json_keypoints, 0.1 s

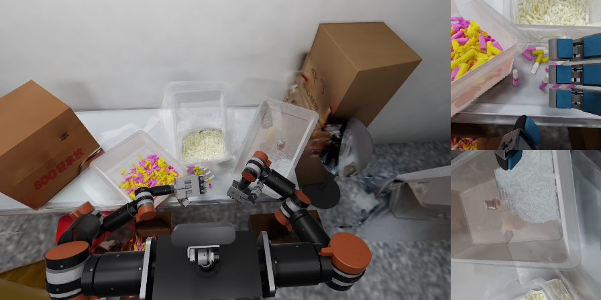R 449 -228 150, 81 -56 -15, -29 -62 73, 135, tips -101 -37 149, -160 -195 131, -132 -215 127, -101 -231 127. L 417 116 131, 41 34 -84, 64 -77 0, 26, tips -102 68 134, -94 106 130, -66 120 127, -38 131 119. Camera -103 -37 1370, 53 -4 -84, -5 -100 1
{"right": {"points": [351.2, -160.1, 168.9, 471.5, -179.4, 94.2, 425.9, -275.9, 206.7], "thumb": [-100.8, -36.7, 148.8], "index": [-159.6, -195.0, 130.9], "middle": [-131.9, -215.0, 127.1], "ring": [-101.3, -230.9, 126.7]}, "left": {"points": [367.1, 74.3, 232.0, 431.5, 98.1, 131.0, 402.1, 133.3, 130.9], "thumb": [-101.5, 68.3, 133.8], "index": [-93.6, 106.5, 130.3], "middle": [-66.3, 119.9, 127.1], "ring": [-38.1, 131.1, 119.1]}}

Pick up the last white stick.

{"right": {"points": [365.6, -171.7, 164.0, 487.1, -185.6, 87.9, 443.7, -286.1, 203.3], "thumb": [-100.8, -36.8, 148.8], "index": [-159.1, -194.3, 131.4], "middle": [-131.8, -214.9, 127.2], "ring": [-101.2, -230.8, 126.8]}, "left": {"points": [367.1, 74.3, 232.0, 432.4, 97.3, 131.0, 401.5, 134.3, 131.0], "thumb": [-102.1, 68.8, 133.5], "index": [-93.2, 105.8, 129.8], "middle": [-66.0, 119.5, 126.8], "ring": [-38.0, 130.7, 118.8]}}
